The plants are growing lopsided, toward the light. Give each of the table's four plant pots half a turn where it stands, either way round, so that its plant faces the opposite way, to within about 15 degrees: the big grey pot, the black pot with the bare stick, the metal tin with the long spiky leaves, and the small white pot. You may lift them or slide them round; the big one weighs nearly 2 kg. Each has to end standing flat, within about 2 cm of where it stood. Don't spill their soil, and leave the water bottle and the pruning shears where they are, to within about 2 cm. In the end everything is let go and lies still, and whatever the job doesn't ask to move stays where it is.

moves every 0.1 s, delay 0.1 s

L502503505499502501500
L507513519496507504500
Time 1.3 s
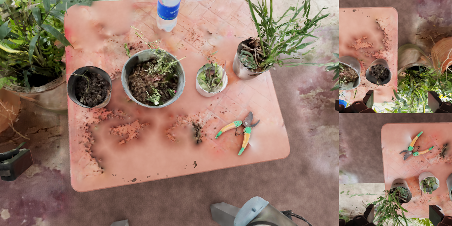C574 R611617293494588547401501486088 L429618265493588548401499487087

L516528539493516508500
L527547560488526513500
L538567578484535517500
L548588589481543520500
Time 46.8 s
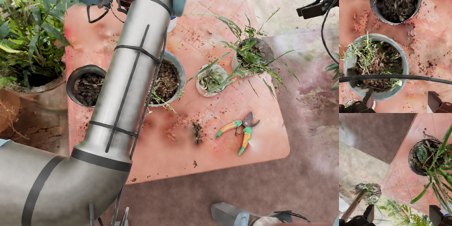C574 R612638373486587546417515446088 L489661360517598488453519586087

hold
hold
hold
hold
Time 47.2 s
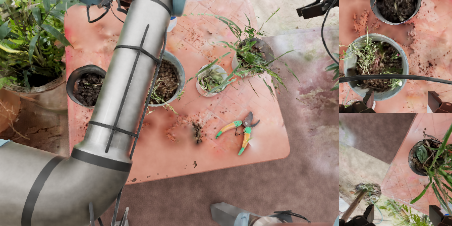C574 R612638373486587546417515446088 L489661360517598488453519586087

hold
hold
hold
hold
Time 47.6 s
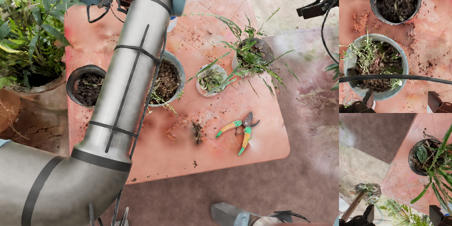C574 R612638373486587546417515446088 L489661360517598488453519586087

hold
hold
hold
hold
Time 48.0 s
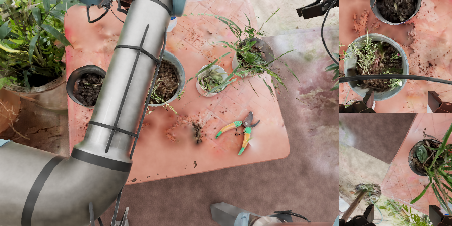C574 R612638373486587546417515446088 L489661360517598488453519586087

done
